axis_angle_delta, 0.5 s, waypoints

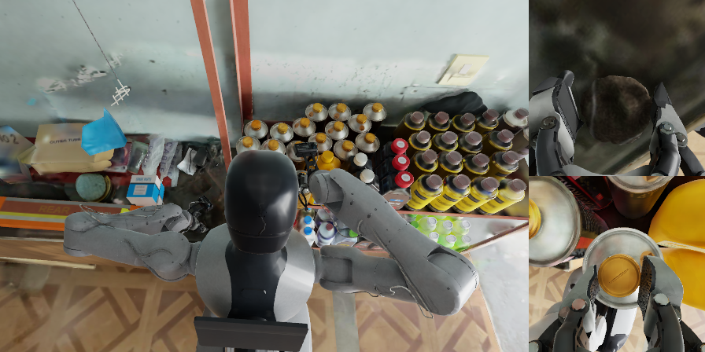R 301 -140 437, 55 23 -81, 25 -96 -10, 38. L 256 281 19, 25 -24 -94, -71 -71 -1, 67. Camera -182 -29 1331, 47 2 -88, 5 -100 1

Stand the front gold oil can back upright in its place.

right position: 0.1 0.1 0.0; rotation: 0.40 -0.90 -0.17 0.1; gripper: 0.0
left position: -0.1 0.0 -0.2; rotation: -0.48 0.69 0.54 0.2; gripper: 3.4
